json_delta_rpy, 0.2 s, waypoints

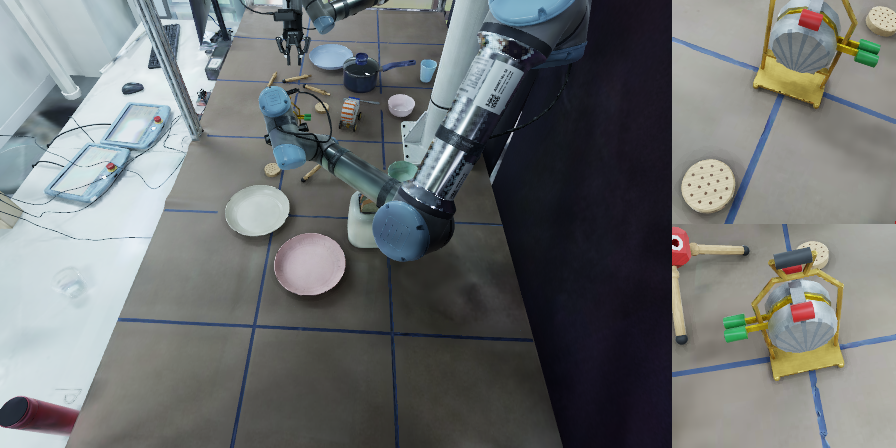R 578 -202 226, -2 53 -85, 98 -14 -11, 41. L 549 237 206, 1 -50 -87, -94 -30 16, 42. Camera 371 1121 1008, 1 -57 -82, -100 -4 1

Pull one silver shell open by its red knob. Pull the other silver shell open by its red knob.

{"right": {"position": {"x": 22.5, "y": 77.5, "z": -17.9}, "rotation": {"roll": 5.2, "pitch": -6.6, "yaw": 9.9}}, "left": {"position": {"x": 28.9, "y": -104.8, "z": -0.7}, "rotation": {"roll": -4.8, "pitch": -7.9, "yaw": -9.6}, "grip": 0.47}}
